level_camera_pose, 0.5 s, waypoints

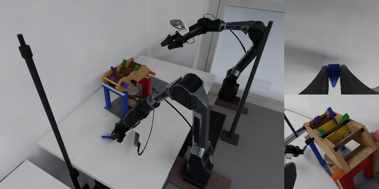R 129 456 967, -87 34 -36, -27 27 92, 88. L -131 745 610, -59 81 3, -6 -1 -100, 11. Camera 775, 0 63 78, 100 0 0
R532614492413534464473527592088 L467686402441581503494499400011

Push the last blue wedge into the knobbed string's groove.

L467682403439580504493499400000
